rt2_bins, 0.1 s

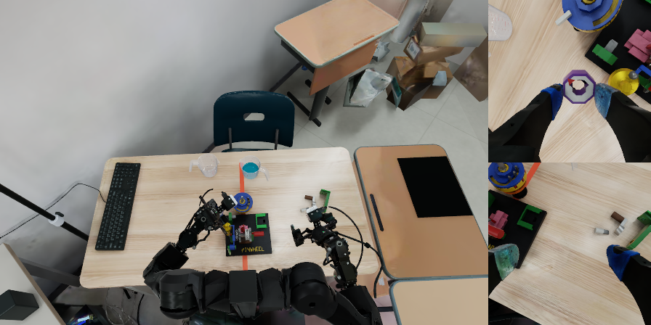R 258 -223 197, 67 31 -67, 41 -91 -1, 91. L 316 92 162, 44 -15 -88, -77 -56 -29, 32. Camera -87 -10 1242, 50 0 -87, -3 -100 -2

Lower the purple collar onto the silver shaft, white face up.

0 128 128 128 128 128 128 0 133 121 130 126 138 140 205
